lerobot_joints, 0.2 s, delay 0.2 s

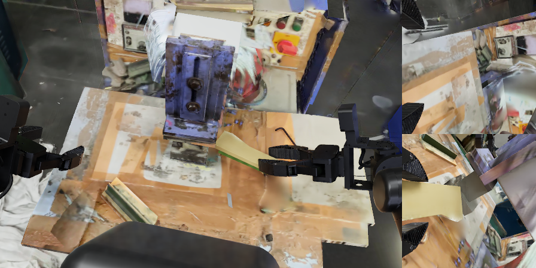R joints -34 -40 24 -86 -36 45 60, 525 -138 92, 20 88 -43, 83 -38 -41, 61. L joints 3 23 18 -136 8 75 -32, 478 323 98, 77 -24 -59, -29 -96 1, 102. Camera -6 -10 841, 60 3 -80, 15 -99 7
{"right_j1.pos": -34.5, "right_j2.pos": -39.6, "right_j3.pos": 24.3, "right_j4.pos": -86.0, "right_j5.pos": -36.5, "right_j6.pos": 45.1, "right_j7.pos": 59.9, "right_grip.pos": 58, "left_j1.pos": 2.6, "left_j2.pos": 22.8, "left_j3.pos": 17.7, "left_j4.pos": -135.9, "left_j5.pos": 7.5, "left_j6.pos": 75.3, "left_j7.pos": -32.5, "left_grip.pos": 97}

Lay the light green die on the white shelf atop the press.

{"right_j1.pos": -44.5, "right_j2.pos": -42.3, "right_j3.pos": 29.9, "right_j4.pos": -87.1, "right_j5.pos": -40.1, "right_j6.pos": 62.8, "right_j7.pos": 71.6, "right_grip.pos": 44, "left_j1.pos": 11.2, "left_j2.pos": 27.1, "left_j3.pos": 12.7, "left_j4.pos": -134.7, "left_j5.pos": 1.9, "left_j6.pos": 49.4, "left_j7.pos": -30.7, "left_grip.pos": 30}
